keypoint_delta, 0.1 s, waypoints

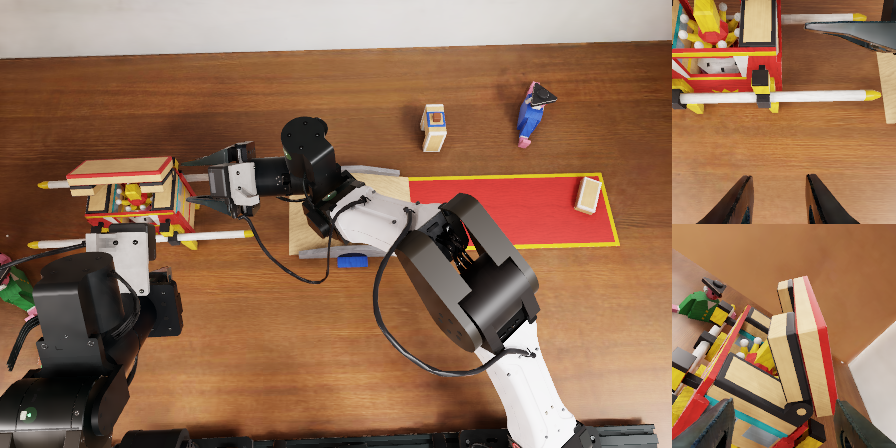R -205 621 309, -100 4 -4, -5 -58 81, 49. L -229 595 160, -3 75 67, 100 0 5, 27. Camera 793, 0 93 36, 100 0 0

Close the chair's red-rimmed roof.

R504483511502480479498524509 L501500500504500501495500500
